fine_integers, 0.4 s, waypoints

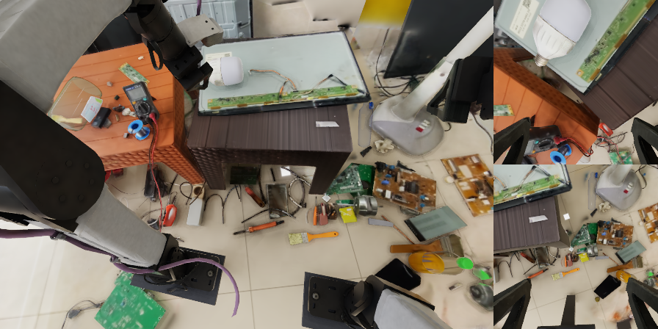R 276 -251 266, 46 -1 -89, -4 -100 -1, 90. L 411 221 178, 35 2 -94, -63 -73 -25, 90. Camera 48 -6 512, 40 15 -91, 18 -98 -9
27633,-25123,26606,30502,-571,7410,8960,41079,22150,17790,-27489,10802,-4927,8960

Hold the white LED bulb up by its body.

27631,-25122,26605,30502,-571,7409,8960,51395,20752,12054,-22058,18086,-2783,8960
